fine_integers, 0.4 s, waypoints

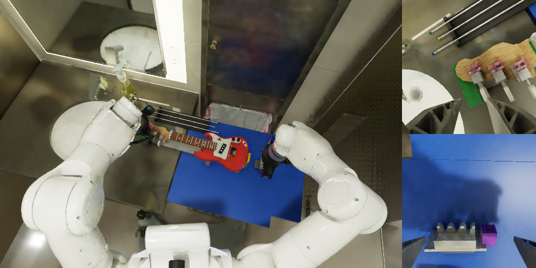R 401 -335 45, 2 10 -99, -97 24 0, 75. L 524 167 171, 37 -3 -93, -65 -72 -24, 28. Camera 40 -39 1083, 44 -2 -90, -2 -100 1
40093,-33502,4470,-18857,24096,1001,7477,52379,16651,17061,-27516,11261,-5444,2779

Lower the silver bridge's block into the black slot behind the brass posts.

40395,-33305,2266,-18880,24026,928,7534,52371,16654,17037,-27522,11266,-5434,2876
